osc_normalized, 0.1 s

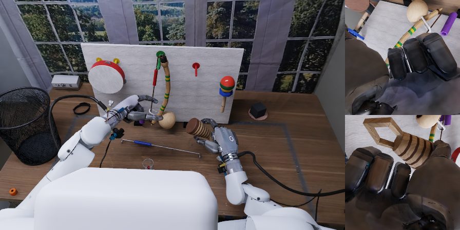R 550 -146 164, 63 65 -43, -76 43 -48, 55, tips -51 -137 228, -49 -207 229, -17 -149 123, 4 -150 118, 19 -160 112. L 553 23 264, 10 -79 -60, 96 23 -15, 86, tips -81 110 224, -84 215 223, -34 144 125, -13 145 122, 3 153 114. Camera -144 -37 954, 71 0 -71, 0 -100 0

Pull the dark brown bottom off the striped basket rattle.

[-0.026, 0.000, -0.035, 0.170, 0.072, -0.036, 0.76, 0.000, 0.000, 0.000, 0.000, 0.000, 0.000, 0.000, 0.000, 0.000, 0.000, 0.000, 0.000, 0.000, 0.000, 0.000, -0.030, -0.130, -0.096, -0.125, 0.032, 0.041, -0.87, 0.000, 0.000, 0.000, 0.000, 0.000, 0.000, 0.000, 0.000, 0.000, 0.000, 0.000, 0.000, 0.000, 0.000, 0.000]
